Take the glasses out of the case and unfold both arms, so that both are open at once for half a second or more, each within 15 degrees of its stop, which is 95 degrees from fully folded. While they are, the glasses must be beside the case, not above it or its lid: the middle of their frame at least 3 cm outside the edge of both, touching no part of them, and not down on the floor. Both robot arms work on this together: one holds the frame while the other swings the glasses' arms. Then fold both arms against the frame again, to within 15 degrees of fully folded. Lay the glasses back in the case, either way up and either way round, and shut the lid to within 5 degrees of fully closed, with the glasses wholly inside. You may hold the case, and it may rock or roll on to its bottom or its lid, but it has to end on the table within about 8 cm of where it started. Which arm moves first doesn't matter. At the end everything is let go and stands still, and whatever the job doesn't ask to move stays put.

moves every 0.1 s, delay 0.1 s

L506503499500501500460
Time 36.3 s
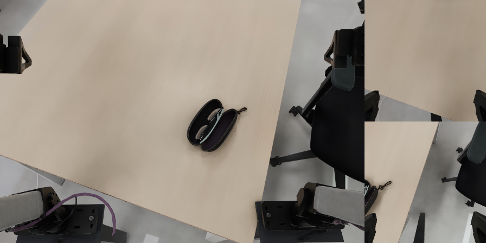C564 R585605338499587549600501500090 L407605336499588548600501500090

L512506499499502501460
L524511497499503502460
L533512497500503503470
L527507497502501503479
L526506498502499503493
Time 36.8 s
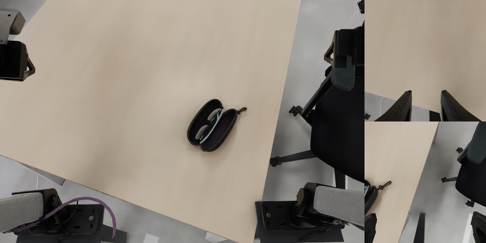C564 R586605338499587549600501500090 L419611334502590543600502491021

L526508500502499503500
L533513499502500503500
L523509500502499502500
L522507501503498503500
L525507501503498503500
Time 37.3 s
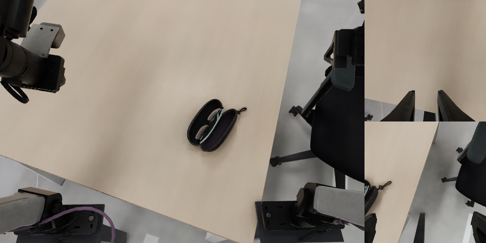C564 R586605338499587549600501500090 L431616333501591541599505487021

L534512500502500503500
L524510501501498502500
L523512503501497503500
L526513502501498503500
L535516500501501503500
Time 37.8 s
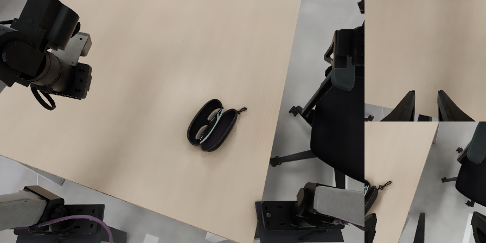C564 R586605338499587549600501500090 L444621331500591540598509481021

L525512501
L525512503501499503500
L528512502501499503500
L536516501501501504500
L527510502
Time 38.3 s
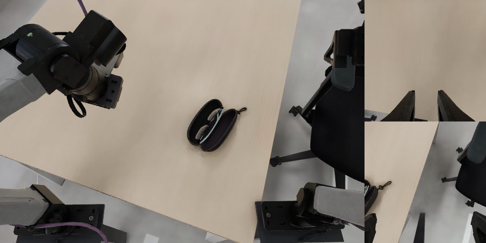C564 R586605338499587549600501500090 L458629329498593537596512475021

L526508503502499501500
L529508503502500501500
L537511502502501502500
L531507503
L530505504503500501500
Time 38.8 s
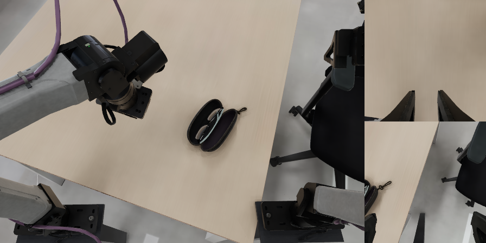C564 R586605338499587549600501500090 L471636327496594534594515469021

L532505504503501501500
L538508504502502502500
L531507502
L530507502502501501500
L531507502502501501500
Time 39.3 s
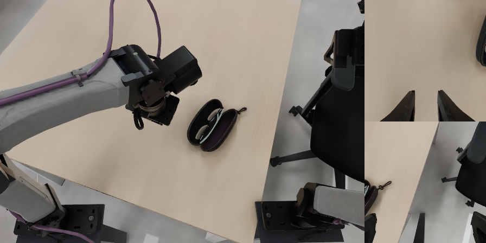C564 R586605338499587549600501500090 L483641327495594533592517466021

L539510501501503502500
L531509501501502502500
L530510501501502502500
L531509500501502502500
L538511499501503503500
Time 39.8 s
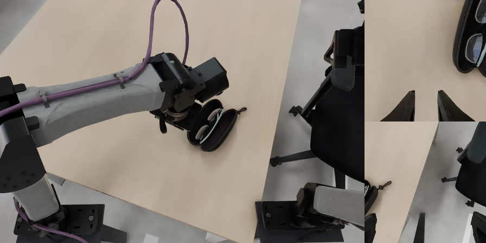C564 R586605338499587549600501500090 L497647327495595532590518461021

L528510498500503504500
L524514498500503505500
L523514499500503504500
L525515499499503504500
L522515497499503505500
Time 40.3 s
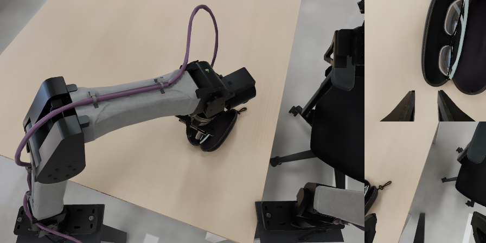C564 R586605338499587549600501500090 L510653327496595532588519456021

L513510497499502505500
L505510497499502504500
L500510497499502504500
L500512498499503504500
L500515497499503505500
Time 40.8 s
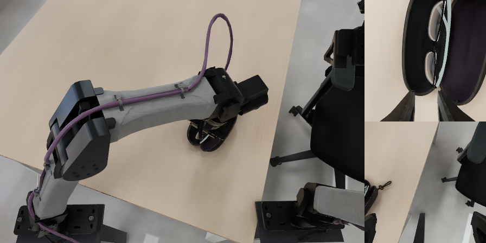C564 R586605338499587549600501500090 L514657326495595531586520454021

L499516497498503505500
L500515497498503504500
L500514497499503504500
L500515497499503504500
L499514497499503504500
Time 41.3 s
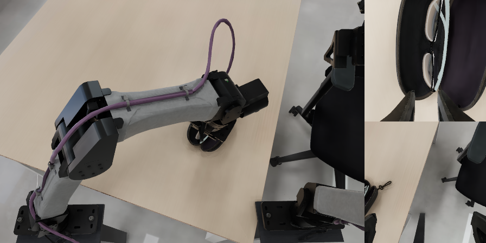C564 R586605338499587549600501500090 L515660326494595530585521452021

L497512496499503504500
L497509497499502504500
L497507497499502504500
L498506497499502503500
L498506497499502503500
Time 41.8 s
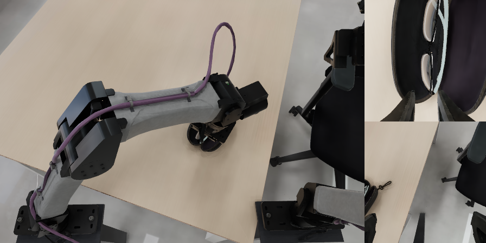C564 R586605338499587549600501500090 L515662326493595530585522451021

L498505497499502503500
L498503498
L498501499
hold
hold
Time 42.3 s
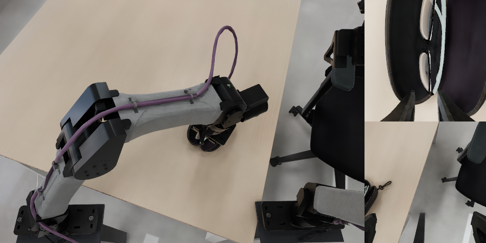C564 R586605338499587549600501500090 L515664325492595529583523449021

hold
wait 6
L501504504
L502509506502500500500
L503512507
L502512506
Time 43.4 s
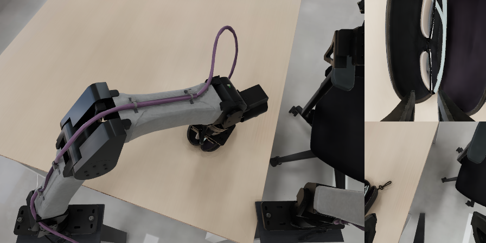C564 R586605338499587549600501500090 L515664325491595529583523449021

L501513507502500502500
L501513507
L501514508
L502513508
L503511509503500500500
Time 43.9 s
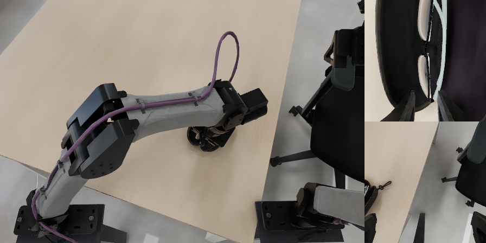C564 R586605338499587549600501500090 L515668326489595529582525448021

L502509509503499500500
L501507508
L500506507
L500504507
L500504507
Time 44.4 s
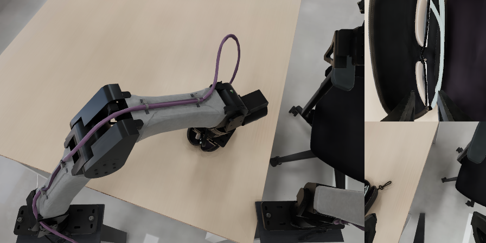C564 R586605338499587549600501500090 L516669327489595531582526449021

L500504506
L500504506
L500503504
L500502502
hold
hold
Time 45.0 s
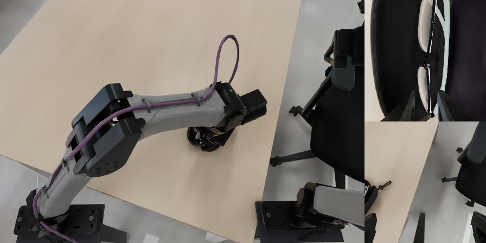C564 R586605338499587549600501500090 L516671328489594532582527450021

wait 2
L501501502501500499500
L502502505502499498500
L501505506
L499508505501500499500
L497511504
L497513503
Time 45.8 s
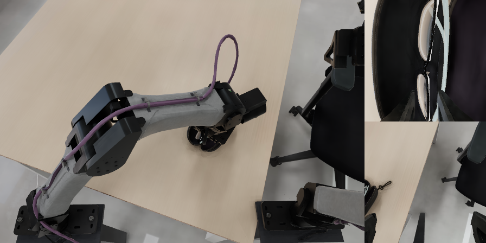C564 R586605338499587549600501500090 L516672330491594534583526451021

L498513503
L498513502
L497513502
L497510501
L495509501500500502500
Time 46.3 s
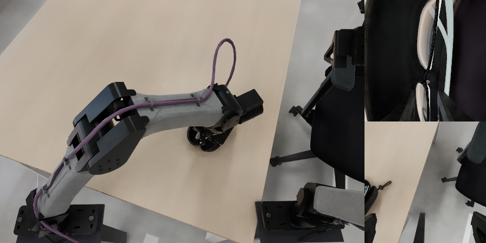C564 R586605338499587549600501500090 L516675332491594534583525451021

L494509500499500503500
L494509499499500503480
L495507499499500502480
L496505498499500502493
L496504498
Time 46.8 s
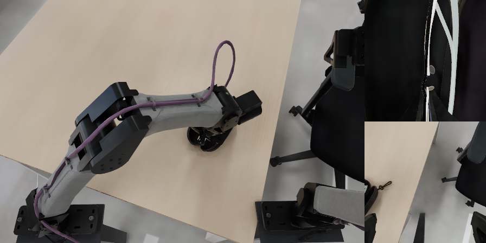C564 R586605338499587549600501500090 L516676332490594534583526451004

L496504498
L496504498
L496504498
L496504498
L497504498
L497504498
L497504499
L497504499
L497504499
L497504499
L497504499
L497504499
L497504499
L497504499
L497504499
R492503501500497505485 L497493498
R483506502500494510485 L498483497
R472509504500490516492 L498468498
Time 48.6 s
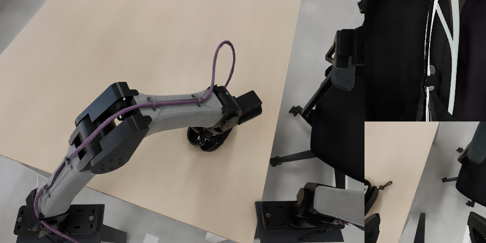C564 R584605338496587549600504501076 L516676332490594534583526451004

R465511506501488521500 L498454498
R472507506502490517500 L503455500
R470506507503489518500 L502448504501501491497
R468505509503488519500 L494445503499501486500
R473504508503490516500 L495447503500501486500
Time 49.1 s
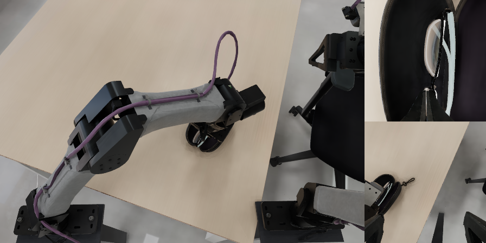C564 R574610339473584546596525511076 L513669331487594531582527450000

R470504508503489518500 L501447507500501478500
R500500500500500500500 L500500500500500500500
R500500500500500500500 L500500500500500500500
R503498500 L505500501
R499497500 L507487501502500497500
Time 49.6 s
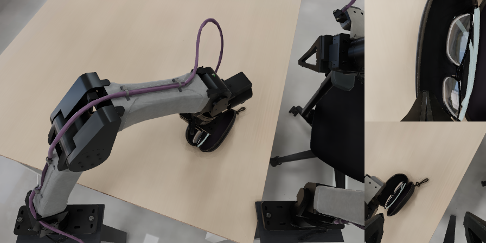C564 R571612339465582545594532514076 L508667333489595529584524451000

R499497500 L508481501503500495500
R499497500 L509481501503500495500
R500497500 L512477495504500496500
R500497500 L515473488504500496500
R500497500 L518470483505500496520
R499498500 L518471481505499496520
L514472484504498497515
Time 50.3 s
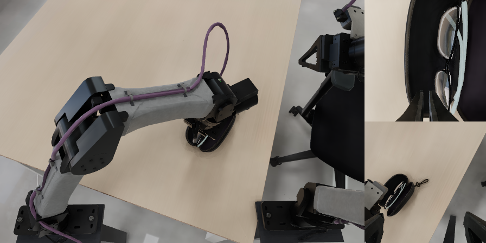C564 R571611340465582545594531515076 L512665329489594531583526450019

L511474489504497497500
L509476492504497497500
L507480493503498498500
L507482492503498498500
L508482492503499498500
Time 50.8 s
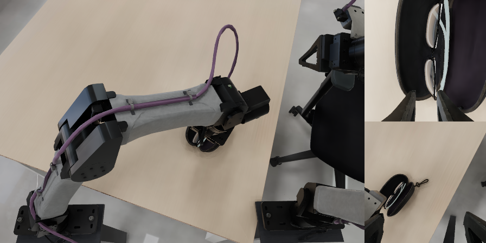C564 R571611340465582545594531515076 L514660325489594533584527452019

L508483492503499498500
L508485493502499498500
L507487496502499498500
L505489498502499498500
L504491499
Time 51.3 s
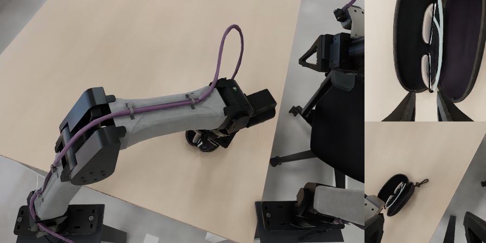C564 R571611340465582545594531515076 L515658323489593534584527453019

L504492498
L505492498
L505492499
L504494500
L501497500
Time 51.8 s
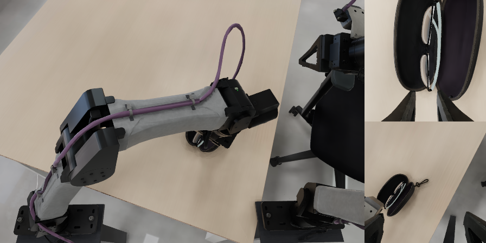C564 R571611340465582545594531515076 L516656322490593536584527453019

hold
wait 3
L499508502500500501500
L497517504
L495525506500500503500
L494530506499500504500
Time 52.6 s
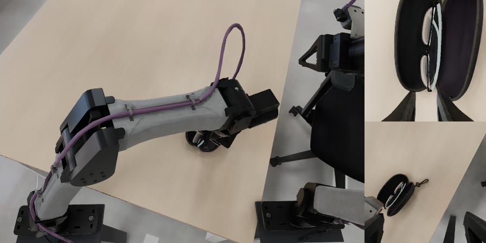C564 R571611340465582545594531515075 L516658322489593536584528454019

L496528507499500504500
L496525507500500503500
L495522508
L495519507500500503500
L496518508
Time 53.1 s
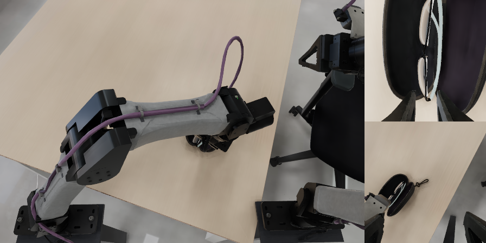C564 R571611340465582545594531515075 L515665323487592536584530454019

L496518507
L495517507
L494517507499501503500
L494515506499501503500
L495513505
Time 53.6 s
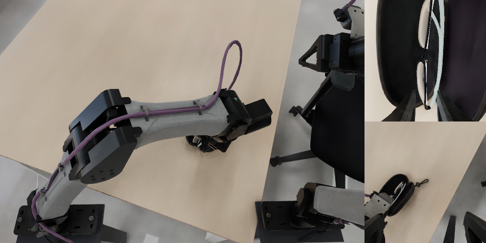C564 R571611340465582545594531515075 L515668324486592536583531454019

L496510504
L496509504
L495509504
L495509504
L495509503
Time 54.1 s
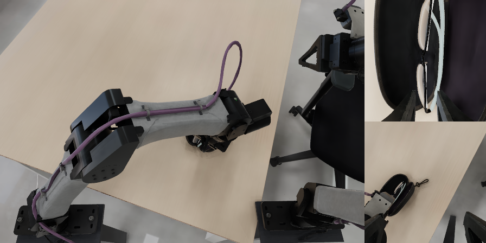C564 R571611340465582545594531515075 L515669325485592536583531454019

L497507502
L499503500
hold
hold
hold
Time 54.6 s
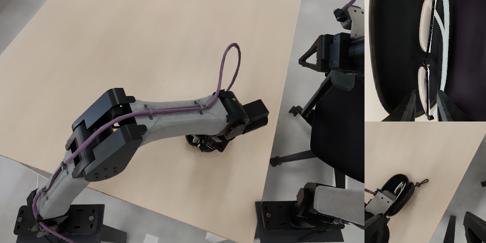C564 R571611340465582545594531515075 L514671325484592535582532453019

L500500501501500500500
L501502503
L501504504
L500506505501500500500
L500509505
L499510505501500500500
L499511505
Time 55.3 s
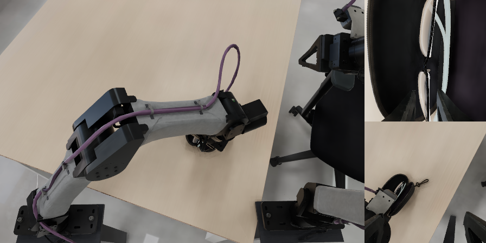C564 R571611340465582545594532515075 L514673327484592536582533453019

L499510505
L500510505
L500507504
L498507503
L496507502500500501500
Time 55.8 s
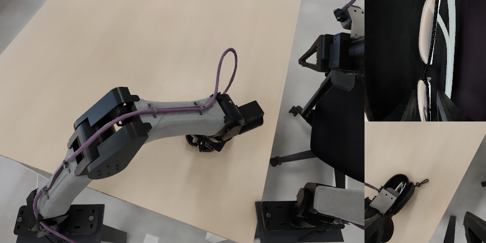C564 R571611340465582545594532515075 L513676328484592537582533453019

L497505502
L499502501500499501480
L500501501500499500480
L500501501500499500493
hold
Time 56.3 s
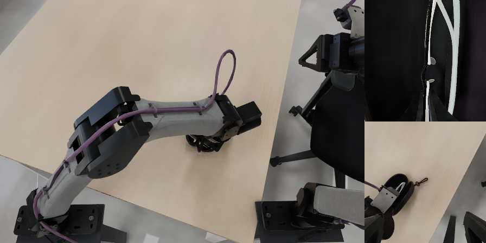C564 R571611340465582545594532515075 L512677328483591537582534453004

hold
hold
hold
hold
hold
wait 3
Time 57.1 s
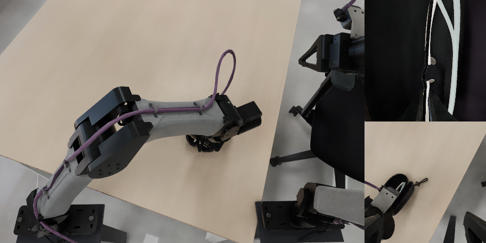C564 R571611340465582545594532515075 L512677328483591537582534454004

hold
R494502501500498504500 L500492498
R488503502500496508500 L501483497
R481506503501493511500 L501471497
R478509504500492514500 L501462498
R476510505501491515500 L500452498
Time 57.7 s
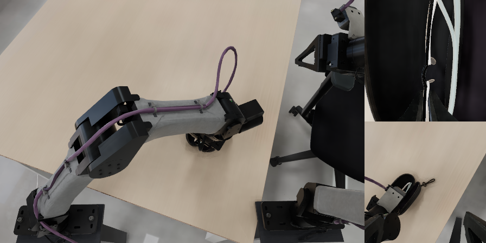C564 R567612339456579543590540519075 L513673328482592536582534454004

R476508507502491515500 L499445497
R481507507502492512500 L499449497
R480507508502492512500 L495446499500501493497
R479509508501491514500 L491443501499501487497
R475512508500490516500 L489444505499502480497
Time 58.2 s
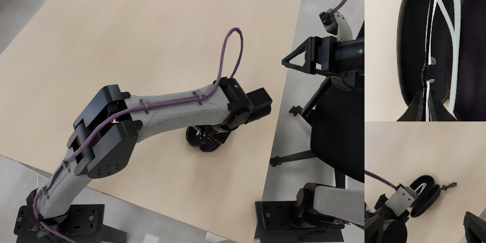C564 R559613340440569540580553527075 L512662328484593534583532454004

R474512509500490517500 L489450508499503475497
R474510509502490517500 L493463508500504472497
R474509508502490518500 L500472508500505470497
R474508508502490518500 L505477509501506469497
R474508508501490518500 L509476511501507467497
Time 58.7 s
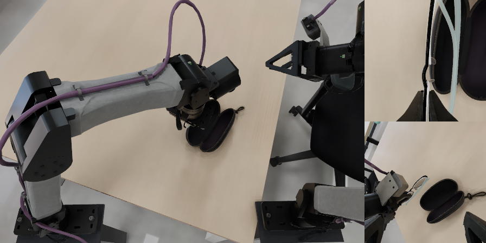C564 R549617342424556532564567537075 L503653331506596528589507455004

R474508508501490518500 L510473513502507466497
R474508508501491519500 L511470513503507465497
R474508508500491519500 L511469512504507464497
R475507508501491519500 L511468512505507464497
R475506509501491519500 L511467512505507464497
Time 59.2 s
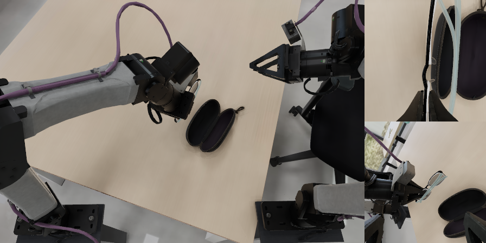C564 R539620343410538523544578544075 L498653335536590524587477457004

R476507508501491519500 L511465513506507464497
R475506508501490519500 L511464512507507464497
R475506508502490518500 L510462511507508464497
R474505508502490518500 L510460511508508463497
R473504508502491518500 L509458511508508463497
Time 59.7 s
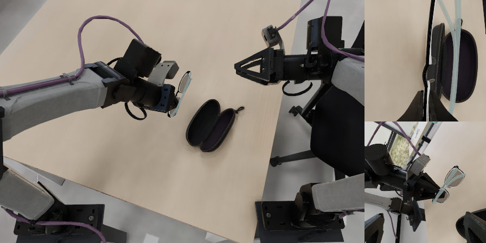C564 R529623344402518511521586547075 L494652340563574521575448460004

R468501509503491517500 L508458510508507463497
R465496510505492516500 L508456509509507464497
R471493508505494513500 L510457506510507471497
R469493505505495511500 L509458505510507473497
R471493503505497510500 L508461504510507476497
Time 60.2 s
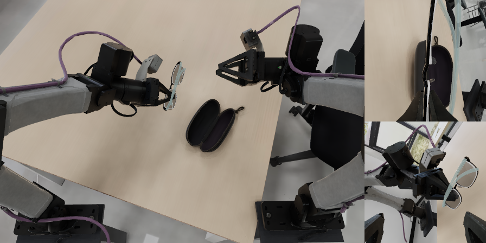C564 R518626347400503502504588547075 L493648344583551521555426461004

R475492502505499508500 L504468503509506478497
R484492505505502507500 L504473502508505481497
R489493507504504505500 L504474500508505482497
R491497509502505503500 L503474500508505483497
R491499509501505502500 L502473501509505484497
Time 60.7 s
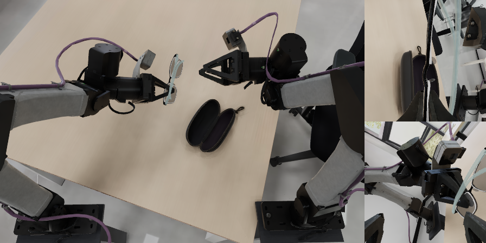C564 R510624345400496496495587550075 L492646346591536520541417461004

R491500510501505502500 L502474501509505485497
R491501511501505501500 L502474499509505486497
R490501512501505501500 L501475498509505486497
R493503512500505501500 L501477497509504489497
R496505512500506501500 L502478497509504491497
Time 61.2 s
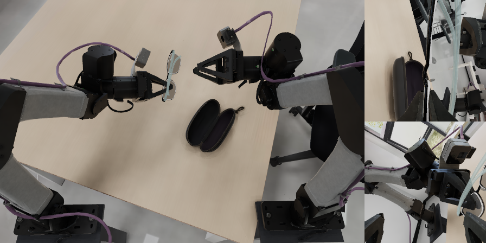C564 R506622345400495495494586551075 L491645348595525520531413462004

R499507511499506500500 L503478496509504493497
R499507511499506500500 L503480495509504494497
R499506510499505500500 L502482495509503495497
R499506510500505500500 L502483495509503496497
R499506508500504500500 L502485496508503497497
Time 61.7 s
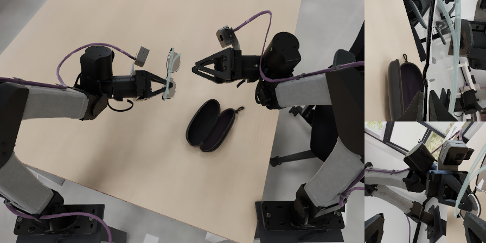C564 R506622346400495498495586551075 L491643347596522519528413460004

R499504506 L502485498507502497497
R500502503 L501487498506501498497
L501490499505501499497
L500494499503500499497
hold
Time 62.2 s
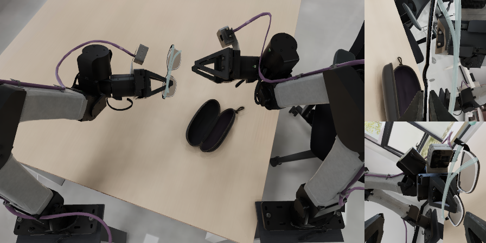C564 R506624348400496501496586551075 L492639347597518518524415454004

hold
hold
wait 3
R490499500
R482498501500501501500
R478498502
